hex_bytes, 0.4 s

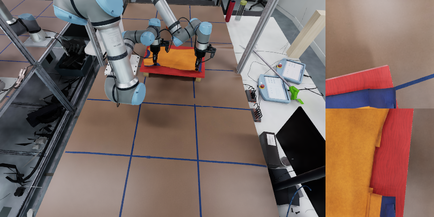R -53 844 1016, -2 100 -6, -4 -7 -100, 12. L 261 846 962, -1 100 -9, -33 -8 -94, 12. Camera 979, 0 82 57, 100 0 0

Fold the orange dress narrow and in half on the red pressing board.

8067FE7F5801801807FFF7FA7F47F47F2808800FFF
